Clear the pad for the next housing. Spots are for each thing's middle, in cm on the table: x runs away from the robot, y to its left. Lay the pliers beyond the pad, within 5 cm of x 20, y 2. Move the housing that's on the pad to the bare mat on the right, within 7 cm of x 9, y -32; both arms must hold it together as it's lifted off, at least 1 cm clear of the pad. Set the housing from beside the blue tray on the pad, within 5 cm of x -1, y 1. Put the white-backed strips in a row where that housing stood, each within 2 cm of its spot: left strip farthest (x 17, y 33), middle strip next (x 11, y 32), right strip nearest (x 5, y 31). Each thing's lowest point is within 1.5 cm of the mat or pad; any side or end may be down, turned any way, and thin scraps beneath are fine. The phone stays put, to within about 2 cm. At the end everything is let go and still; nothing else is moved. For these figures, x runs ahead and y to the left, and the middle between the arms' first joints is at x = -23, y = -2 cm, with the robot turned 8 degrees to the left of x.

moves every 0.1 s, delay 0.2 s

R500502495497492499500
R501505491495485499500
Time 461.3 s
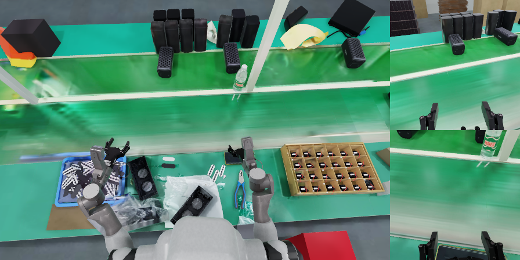C564 R556761353483556581598500521070e582756228 L415730347520526595598500480070e432758223

R508505491495483497500
R507505490494483496500
R508505490494483495500
R507505490495482495500
R507505490495482495500
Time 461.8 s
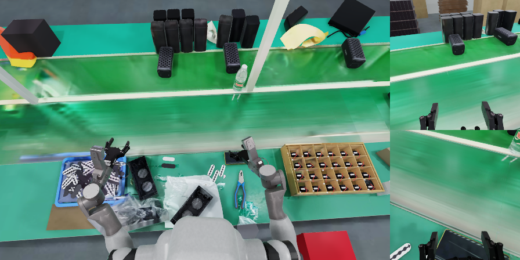C564 R555764347461565565586501551070e600748231 L415730347520526595598500480070e432758223

R506506490495482495500
R506506490496482494500
R506506490496482494500e530465515
R505506490496482494500e526467517
R506506490496483493500
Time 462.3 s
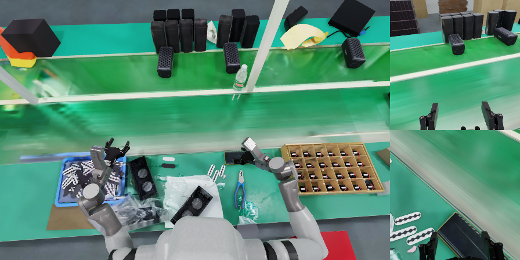C564 R556767341447573543564501577070e617733238 L415730347520526595598500480070e432758223

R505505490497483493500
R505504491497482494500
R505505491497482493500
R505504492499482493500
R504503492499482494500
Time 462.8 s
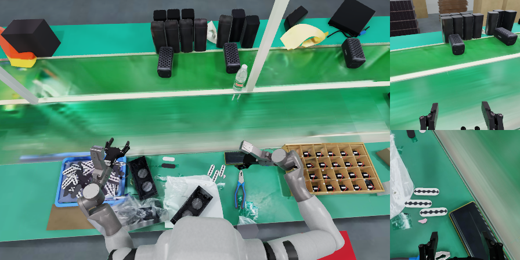C564 R558770334446582519534501594070e625722247 L415730347520526595598500480070e432758223

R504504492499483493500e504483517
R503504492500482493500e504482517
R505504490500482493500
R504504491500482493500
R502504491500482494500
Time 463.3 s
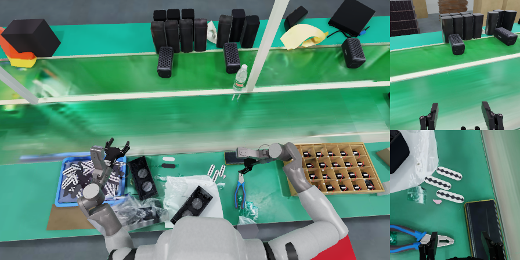C564 R560773328453588500501500600070e626715255 L415730347520526595598500480070e432758223

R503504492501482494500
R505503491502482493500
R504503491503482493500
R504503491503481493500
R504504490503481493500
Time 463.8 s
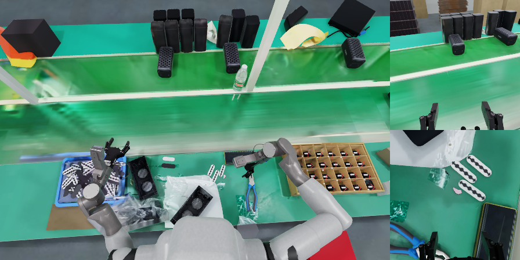C564 R561776322465593488467500595070e626707261 L415730347520526595598500480070e432758223

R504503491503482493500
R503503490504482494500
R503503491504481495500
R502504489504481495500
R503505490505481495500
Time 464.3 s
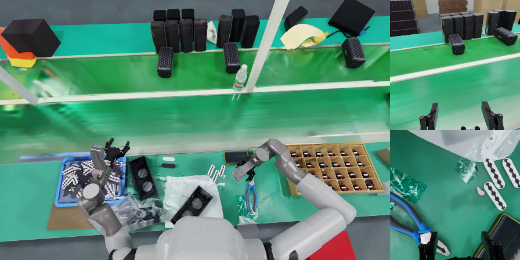C564 R563779317480597484437500578070e626700265 L415730347520526595598500480070e432758223

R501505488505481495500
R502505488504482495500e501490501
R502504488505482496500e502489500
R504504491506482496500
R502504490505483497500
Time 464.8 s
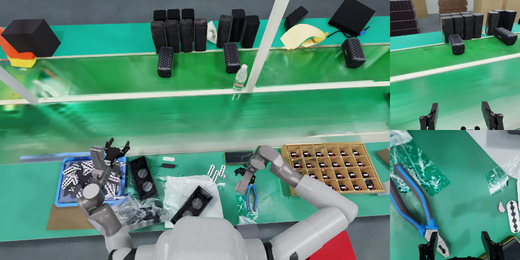C564 R565782311494599489415500552070e627697266 L415730347520526595598500480070e432758223

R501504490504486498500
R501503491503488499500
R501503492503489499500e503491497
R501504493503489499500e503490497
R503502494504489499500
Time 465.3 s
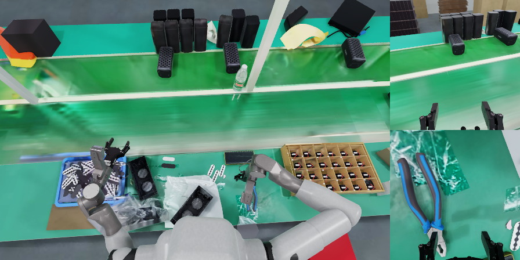C564 R565784307499600496404500529070e628695264 L415730347520526595598500480070e432758223

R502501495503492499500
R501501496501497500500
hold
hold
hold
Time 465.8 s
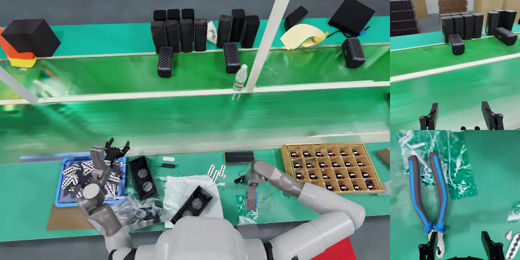C564 R566784306500600500402500518070e629693261 L415730347520526595598500480070e432758223

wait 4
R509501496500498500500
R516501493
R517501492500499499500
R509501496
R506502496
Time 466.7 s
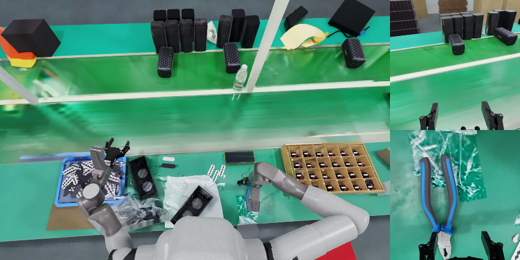C564 R571785303500600501401500515070e631693258 L415730347520526595598500480070e432758223

R508502496500499500500
R509502496
R507502497499499500500
R506502497
R507502498
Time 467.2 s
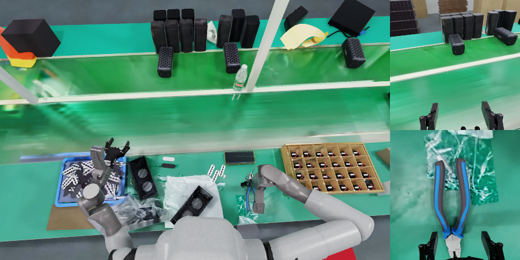C564 R575786302500600500401500513070e632692254 L415730347520526595598500480070e432758223

R508502497500499500500
R505501498
R502501499
hold
hold
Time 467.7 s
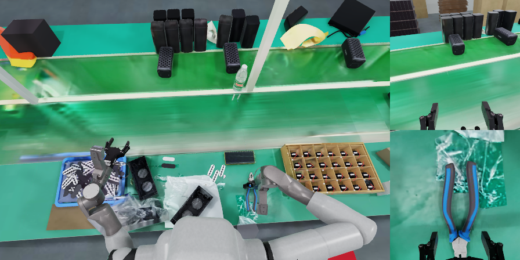C564 R577786301500600500401500512070e633692252 L415730347520526595598500480070e432758223

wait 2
R500503501
R500507501
R500509500
R499509500500501500500
R499509500
R500509500
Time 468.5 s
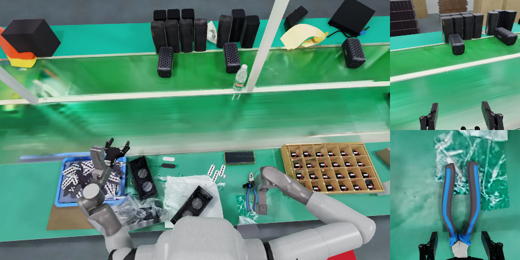C564 R577789301500600500401500513070e633692252 L415730347520526595598500480070e432758223

R500505500500500500460
R500502500500500500460
R499500501500500500460
R500500501500500500460
R500500501500501500460
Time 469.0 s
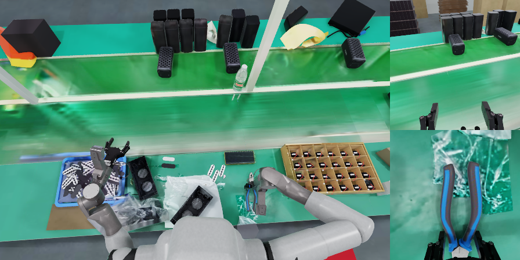C564 R577792301500600500401500513046e632693253 L415730347520526595598500480070e432758223

R500500501500501500460
R500496501
R500491501
R500482501
R499475502
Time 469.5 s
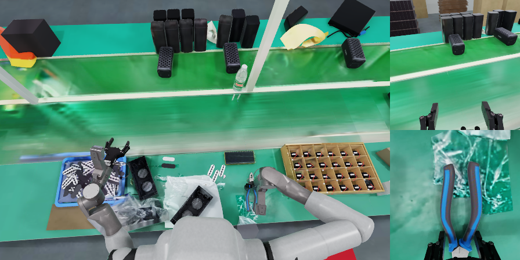C564 R577791300500600499401500514046e632692253 L415730347520526595598500480070e432758223

R499482503
R499492504
R499498501
R499498501
R499498501
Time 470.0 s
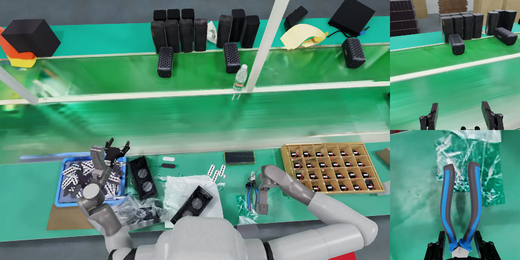C564 R577785301500600500401500514046e633691251 L415730347520526595598500480070e431758223

R499498501
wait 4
R491499509500504500490 L505504496497507501460
R481497518500508500490 L511508492494514502460
R476496524501508500490 L508511491492516503472
R476497524501508500490 L509512491492517504491
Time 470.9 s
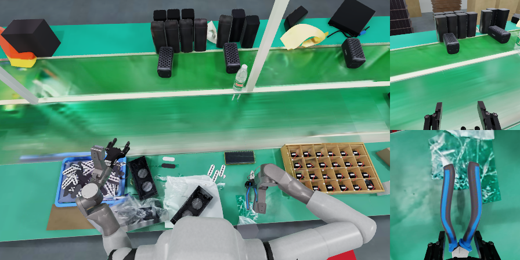C564 R573784304500600499402500520046e631692256 L418731345530529591595500469038e426756222

R476498523500509500490 L508512491492517505500
R476497523500510500490 L510512491493517505500
R475497523501510500490 L510511492493517505500
R474498522501509500490e481492532 L510510491493517505500e457469500
R474498521500509500490e479488532 L510510491494517506500e456464500
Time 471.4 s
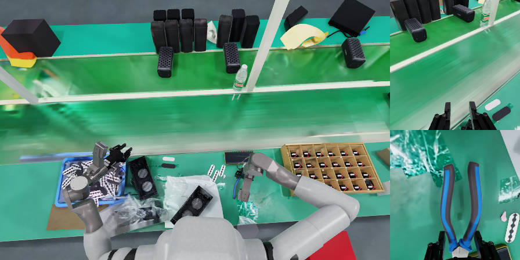C564 R561782315500600500407500537046e624693271 L425737340554544572580500440030e407746223

R477497522501510499490 L508515490493517508500
R475498521501510499490 L510514490494517507500
R473499519500510500490 L510510492495517507500
R471500518500511500490e474491526 L511510492495517507500e471461513
R471500516500511500490e472488526 L510510492496517507500e472458514
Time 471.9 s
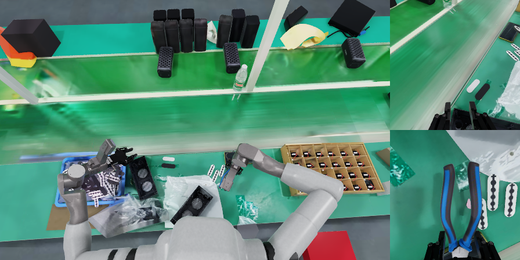C564 R548781325500600500416500554046e613691284 L431742335568557547557500418030e390732226

R473499517501510499490 L507514490496517509500
R472501516501511499490 L510511490496517508500
R470502514500511500490 L510509492498517508500e488469522
R469503512500511500490e469494519 L510509493499517509500e487461522
R469504510500512500490e468492518 L508511492498517510500
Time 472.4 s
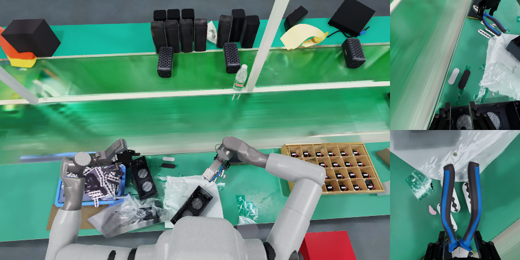C564 R533781332500600500430500571046e600689295 L438747330571567520528500404030e381716235

R471503511501511499490 L509509492499517509500
R469504509501511499490 L509508492500517508500
R468506505500511500490 L508508492500517509500
R479505502500506500490 L503504496500510506500
R484506502500506500490e481497506 L504502497501509505500
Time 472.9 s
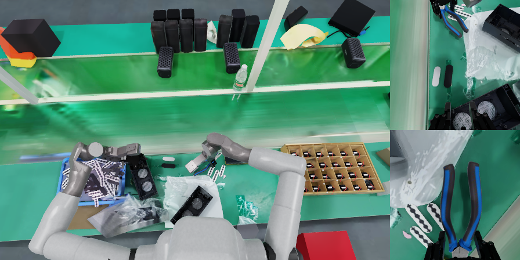C564 R517783336500600500447500585046e586689301 L443753324563578497496499400030e378701246

R482507503500508500490e479497506 L506505495501510505500
R483505504501506499490 L507504496501510504500
R489504502501503499490 L504502497501507503500
R493507501500502500490 L503502498501506503500
R495509501 L504503497501506503500
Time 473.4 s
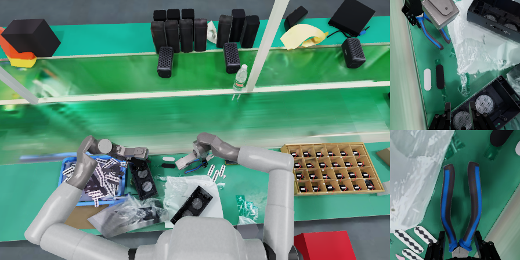C564 R509786336500600500455500589046e577690304 L445755323556582490482500402030e379693253

R496509501500502500490 L504503497500505502500
R496508500e492499502 L504502497500505502500
R497507500e492498502 L503502498501505502500
R499506502501501499490 L502501498501505502500
R498507502 L503502497500504502500
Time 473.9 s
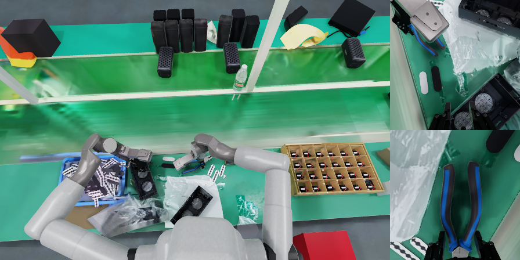C564 R507790336500600500457500590046e574692304 L447756322551585486473500404030e380690256

R498506500 L503501498500503502500
R499504500500501500514 L502501499
R500502501500501500514
R500501500500501500512
hold
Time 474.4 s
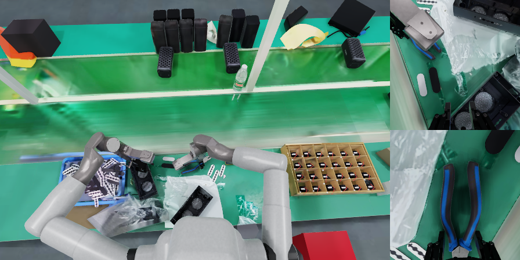C564 R506791337500600500459499591057e573692304 L448757321549586484469500405030e381688258

hold
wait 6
R500490500 L505502494501508501500
R500479500 L510504487501516502500
R500473497500499501500 L513505485501518503500
R500474492499498503500 L513505485502518504500
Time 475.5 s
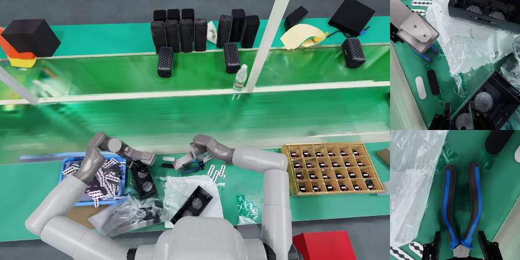C564 R506788336500600500459500591059e575691304 L450758318545587479458500409030e382687260

R500478486498496504470 L513505485502519503500
R500480483498496505470 L513505484502519503500
R500482480498496505481 L513505485503518503500
R501483479498496505500e518487494 L514505484503519502500
R500485478498495506500e518488494 L514505484502519502500e513486515
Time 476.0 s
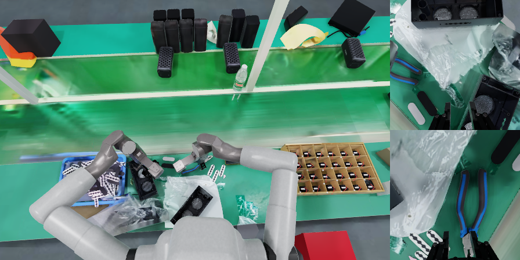C564 R507778328494600496454501589030e582685303 L456761311531590470430500429030e387681268

R502487478498495506500 L514505484502519502500e515483516
R502490476497495506500 L512505485503519503500
R501490475497495506500 L513505485503518502500
R501492474497495506500 L515505484503518501500
R500493474496495506500 L515505484503519501500e517485514
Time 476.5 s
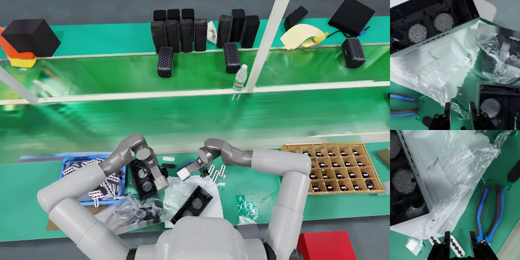C564 R507772315484598490446500584030e591683299 L463763303516593466410500457030e394675275

R500495474496495506500 L515505484503519500500e520481514
R501496474496495506500 L511505486504519501500
R501497473496495506500 L512505484503519501500
R501498473496495506500 L515505483503519500500
R501499472495494506500 L516506484503519500500e523485512
